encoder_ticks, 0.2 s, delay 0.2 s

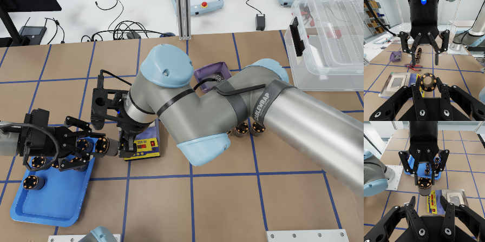R joints 124 -79 97 -124 -62 -57, 371 181 278, -6 53 -85, 100 9 -2, 72. L joints -55 -70 -124 -108 47 133, 358 238 265, 8 -78 -62, -100 -9 0, 51. Camera 179 -8 793, 41 4 -91, -3 -100 -6
3459,1145,3153,637,1340,1399,72,1427,1254,635,816,2582,3557,51

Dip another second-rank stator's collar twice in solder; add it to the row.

3475,1143,3143,635,1333,1416,73,1427,1254,635,815,2582,3557,11
